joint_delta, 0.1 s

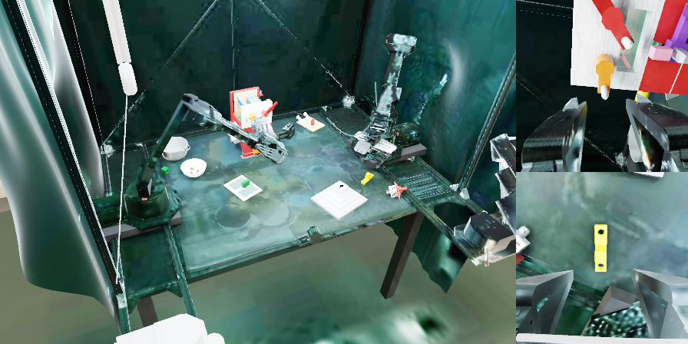R joints 45 -24 58 -1 54 20, -127 -339 86, -2 1 -100, 90 43 -1, 55. L joints -13 33 4 81 101 -48, 104 39 198, 100 1 -1, 0 -18 -98, 37. Camera -1021 484 936, 73 -30 -62, -38 -93 0

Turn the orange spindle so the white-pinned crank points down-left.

R505530511504476503501 L502500504505495492501
